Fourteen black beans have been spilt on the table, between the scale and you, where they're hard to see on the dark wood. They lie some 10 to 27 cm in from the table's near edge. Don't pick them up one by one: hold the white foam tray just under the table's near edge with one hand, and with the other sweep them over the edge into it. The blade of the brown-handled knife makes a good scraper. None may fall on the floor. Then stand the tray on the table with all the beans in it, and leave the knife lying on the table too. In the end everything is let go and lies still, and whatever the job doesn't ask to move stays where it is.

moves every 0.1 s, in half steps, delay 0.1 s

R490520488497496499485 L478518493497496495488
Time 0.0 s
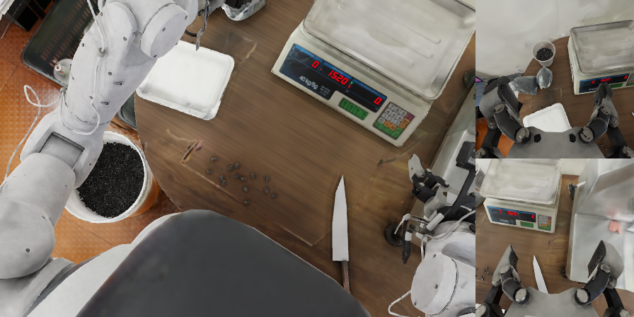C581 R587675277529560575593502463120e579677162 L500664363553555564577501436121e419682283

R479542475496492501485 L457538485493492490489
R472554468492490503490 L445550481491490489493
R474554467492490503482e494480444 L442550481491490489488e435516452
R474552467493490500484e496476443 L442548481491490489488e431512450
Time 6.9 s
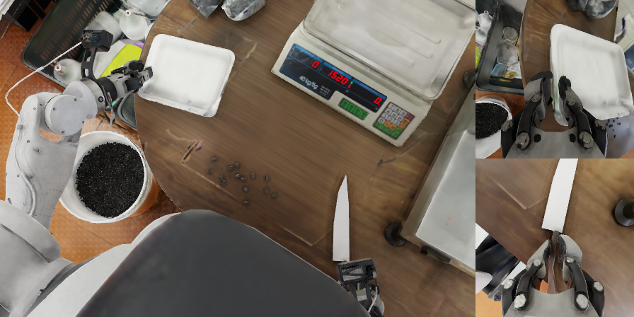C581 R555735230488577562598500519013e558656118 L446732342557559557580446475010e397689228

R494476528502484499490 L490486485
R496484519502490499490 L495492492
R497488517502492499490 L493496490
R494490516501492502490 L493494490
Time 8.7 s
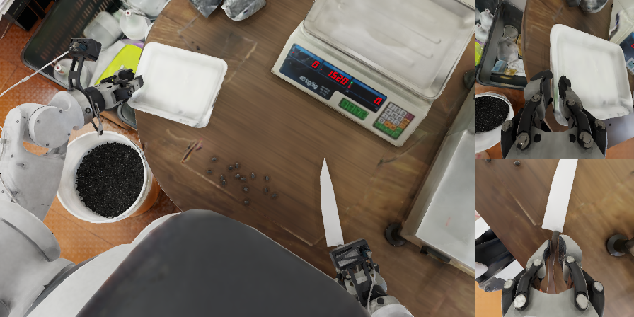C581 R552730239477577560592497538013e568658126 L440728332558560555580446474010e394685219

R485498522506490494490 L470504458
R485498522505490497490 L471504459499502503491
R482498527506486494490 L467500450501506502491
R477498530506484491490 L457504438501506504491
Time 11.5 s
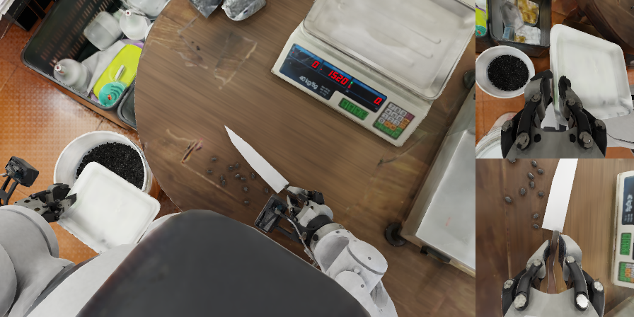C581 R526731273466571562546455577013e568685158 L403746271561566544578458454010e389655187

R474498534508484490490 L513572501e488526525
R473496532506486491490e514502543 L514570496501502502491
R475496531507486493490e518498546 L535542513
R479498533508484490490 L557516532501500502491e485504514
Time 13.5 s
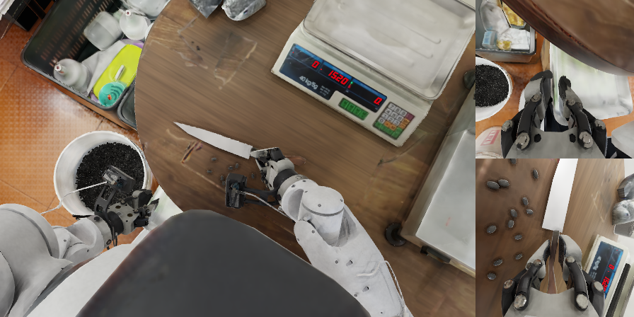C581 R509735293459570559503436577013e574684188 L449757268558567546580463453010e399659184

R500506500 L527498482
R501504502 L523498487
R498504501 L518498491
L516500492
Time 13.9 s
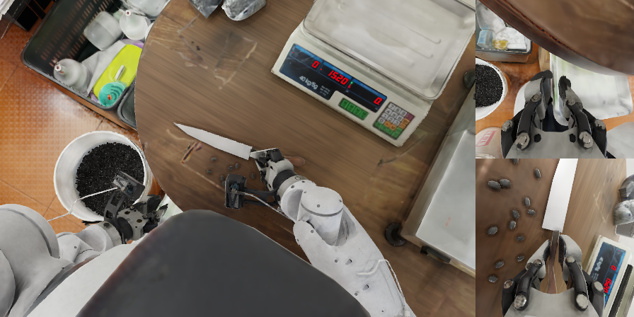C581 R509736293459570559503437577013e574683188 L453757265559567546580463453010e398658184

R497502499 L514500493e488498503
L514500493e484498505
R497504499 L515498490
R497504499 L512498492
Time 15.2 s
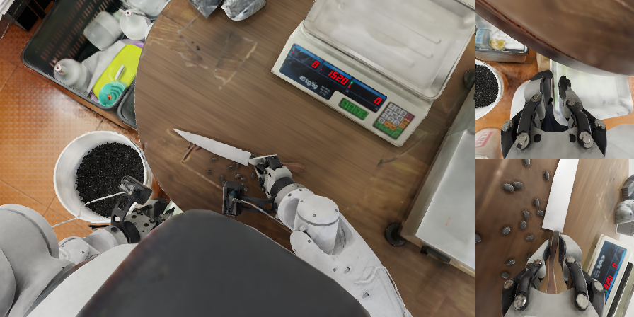C581 R507736286462571560503437577013e576683184 L457757263559567546580462453010e398657184

R470500448
R473500448499504503490
R473498441500508500490
R469500446
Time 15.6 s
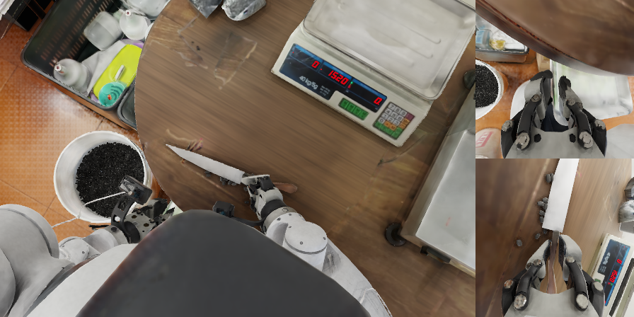C581 R503736275465571561507437577013e575684177 L457757263559567546580462453010e398657184

R468500447492506505490
R470502440484510508490
R470500450487506509490
R470500450485508510490
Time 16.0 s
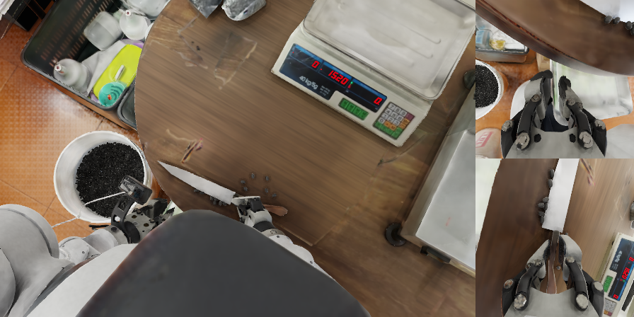C581 R498737265465574557513443582013e573685171 L457757263559567546580462453010e398657184

R469502442479512512490
R469500453485506510490
R474500464488506508490
R476500463487508509490
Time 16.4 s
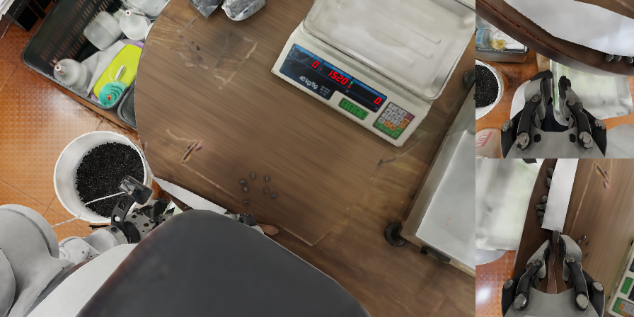C581 R494738256465579551521454586013e570686168 L457757263559567546580462453010e398657184

R472498465489504509490
R478498474493502507490
R495478496
R510460515
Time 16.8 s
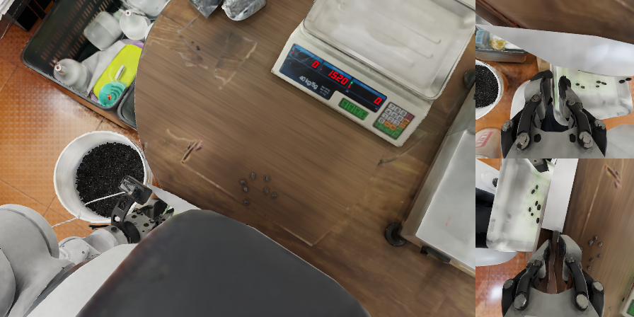C581 R490738251463581546525461589013e569687166 L457757263559567546580462453010e398657184

R538458532502512499490
R559468535505524497490
R547480524503520498490
R545492511503524498490
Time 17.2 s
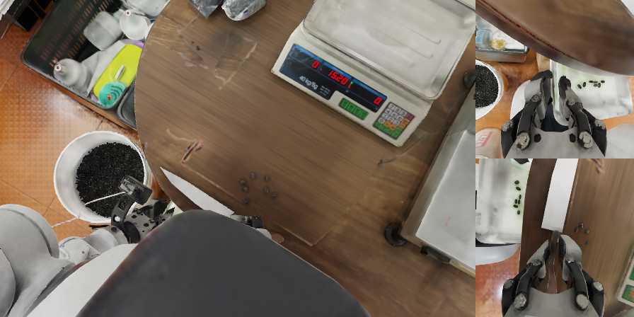C581 R500732257470581551534459585013e570686165 L457757263559567546580462453010e398657184

R554496505503534498490
R562500500502538496490
R559498502502536496490
R559498502504536495490
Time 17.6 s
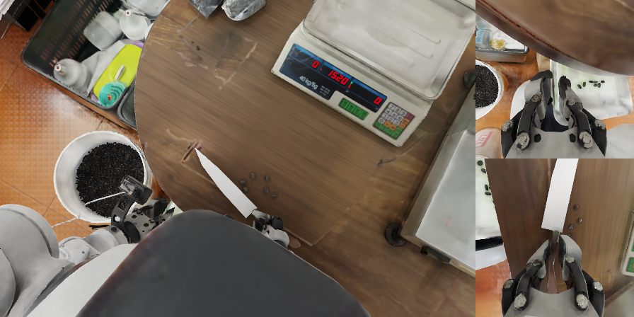C581 R512732258487580558553456572013e570685161 L457757263559567546580462453010e398657184

R560498504504538495490
R559500502502538496490
R554500503502534496490
R533500502503522498490
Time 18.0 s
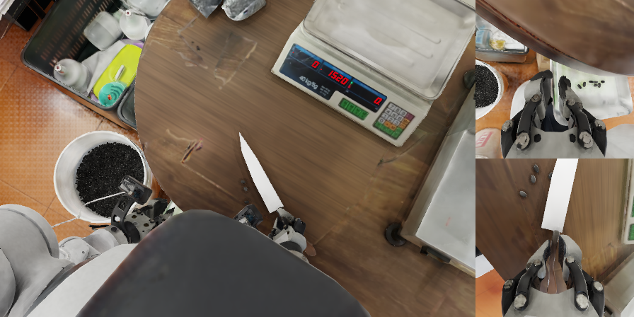C581 R525731259506579561569452555013e569685158 L457757263559567546580462453010e398657184

R526504502502518499490
R526508502502518499490
R528508503502518499490
R520508501502514499490
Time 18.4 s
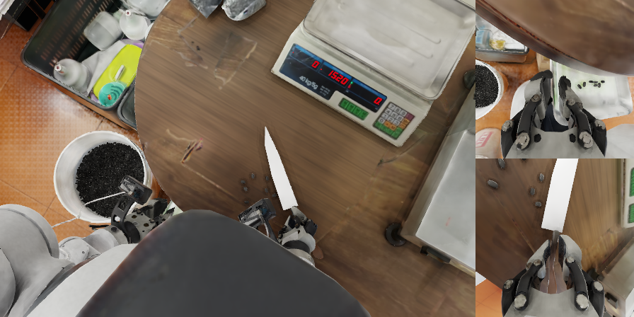C581 R531733259515578560574451545013e567686158 L457757263559567546580462453010e398657184

R511504502502508499490
R501506502
R498510501
R496512501
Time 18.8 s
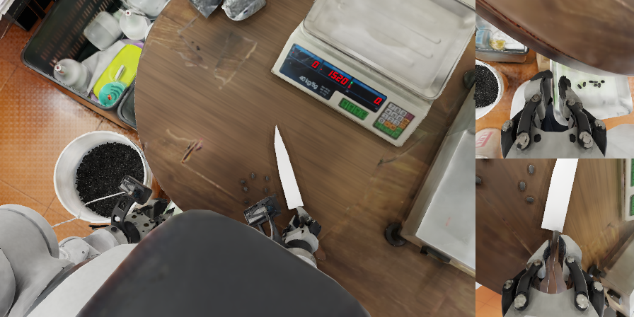C581 R533734259518578560575450542013e566686157 L457757263559567546580462453010e398657184

R494514499
R494514499e486506493
R496510501e486506493
R496504501
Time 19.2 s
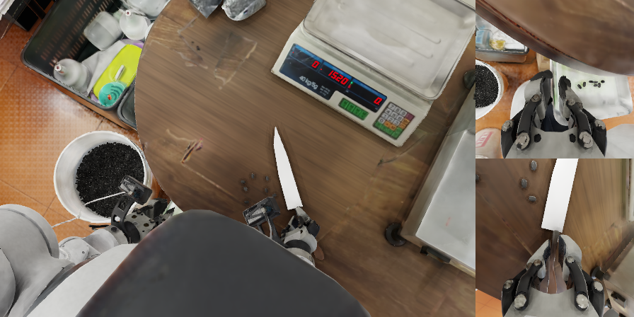C581 R532737259518578560576450542013e565687157 L457757263559567546580462453010e398657184

hold
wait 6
R496500501492504503490
R493500500486506504490
R465498501488496508490
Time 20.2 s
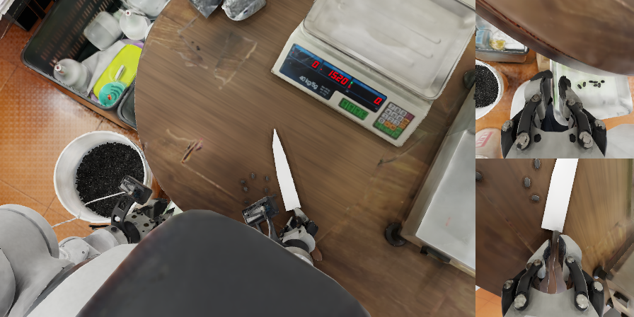C581 R531737258518581556577454543013e563688158 L457757263559567546580462453010e398657184

R438500497493486512490
R446502495497488509490
R447500492496480505490
R435500488497468502490
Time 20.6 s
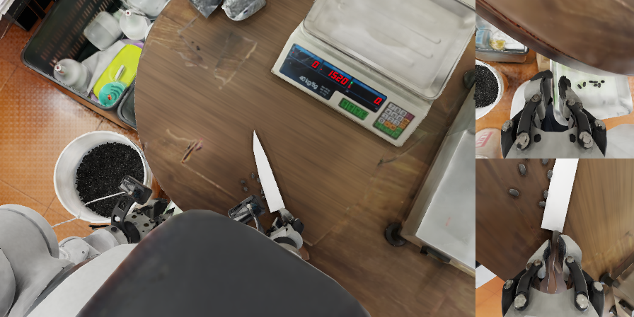C581 R521738258508584554575459553013e561690160 L457757263559567546580462453010e398657184

R448498491499476503490
R458498491499476503490e501500497
R456498491498466501490e506498501
R452500486498462501490
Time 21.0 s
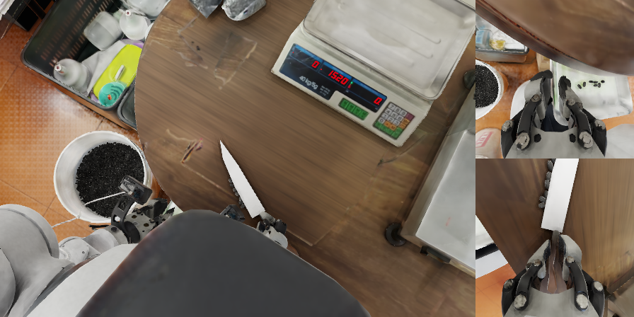C581 R510738256495585553562461568012e562690161 L457757263559567546580462453010e398657184

R460500486498462501490
R465498487498462501490
R471498488500460500490
R470498484500460500490
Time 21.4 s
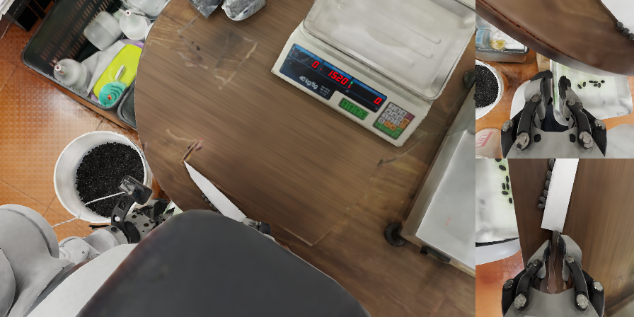C581 R502738253479585548540462584012e565689162 L457757263559567546580462453010e398657184

R472500480499462498490
R476498478497476499490
R480498477497488499490
R496482493
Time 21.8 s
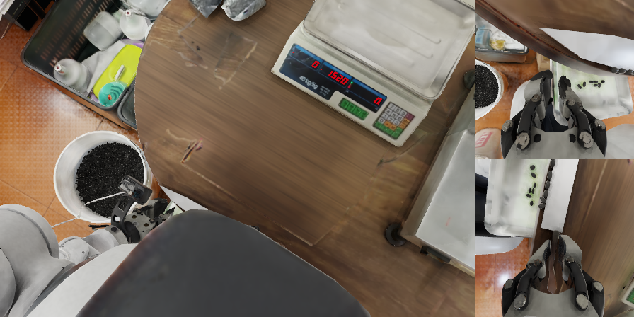C581 R497738248471586542524463590012e568687164 L457757263559567546580462453010e398657184

R511466509
R541464526499506503490
R561474527496512508490
R563482523494514506490
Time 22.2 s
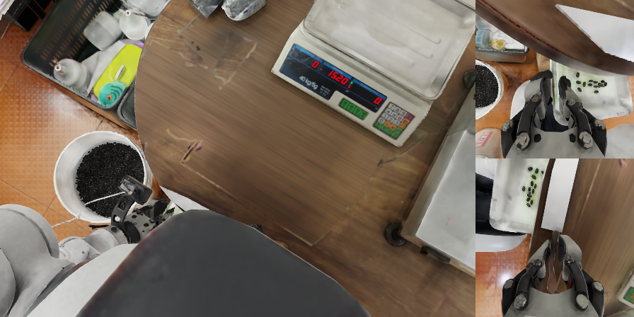C581 R502733251469586540527467590012e571685164 L457757263559567546580462453010e398657184

R567492511491516508490
R572500500489520512490
R565504500491518508490
R563504497489518509490
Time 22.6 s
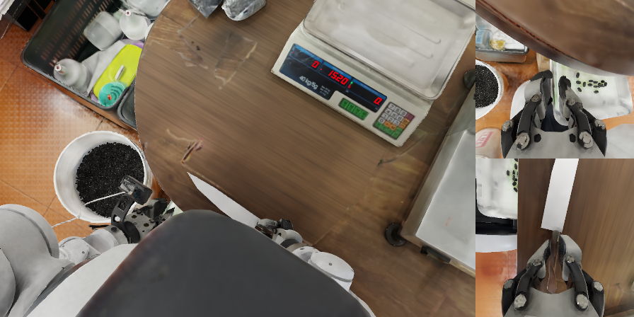C581 R515732252468586539540475588012e577679161 L457757263559567546580462453010e398657184

R566504495487522513490
R564506499491520508490
R562506495489518509490
R567506492485520514490
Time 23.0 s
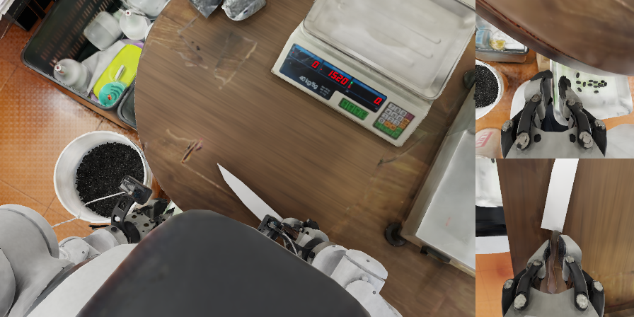C581 R525732251464586536553487584012e581673157 L457757263559567546580462453010e398657184

R564506496488518508490
R563506497491518508490
R560504496489518512490
R564506496488518508490
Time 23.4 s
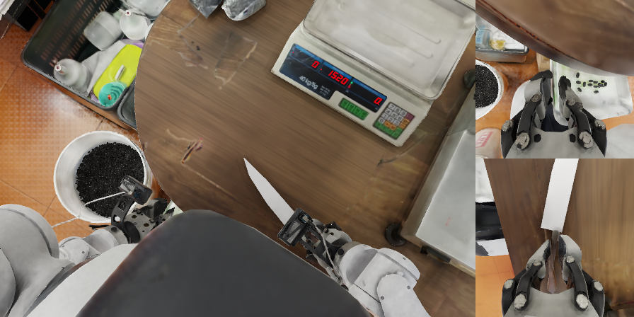C581 R538733250461586534564499577012e584668155 L457757263559567546580462453010e398657184

R549510499492512505490
R539512501496510505490
R533512500496508505490
R525510498495506503490
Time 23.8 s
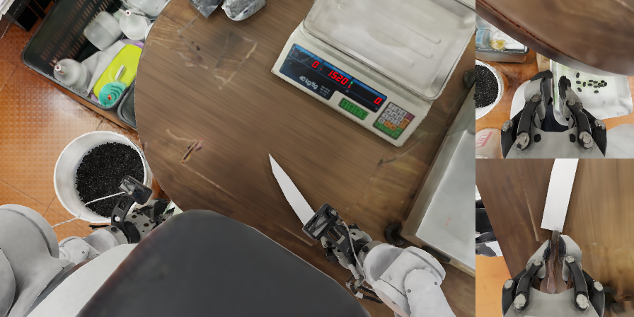C581 R546735250460586533569504572012e585665154 L457757263559567546580462453010e398657184

R518508498
R512506500
R510508501
R512512500
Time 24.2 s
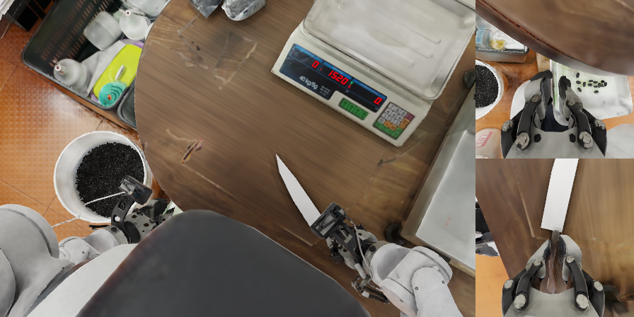C581 R548737249460586532570506571012e586665153 L457757263559567546580462453010e398657184

R509512499
R506512498
R503508498
R501504497
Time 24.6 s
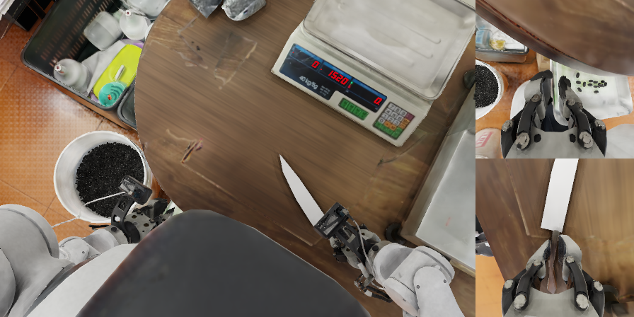C581 R550739249461586533570505571012e585665153 L457757263559567546580462453010e397657184

hold
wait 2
R499502498500500500529 L474500515
R499502498500500500529 L448500530
R502502499500500500523 L443502533
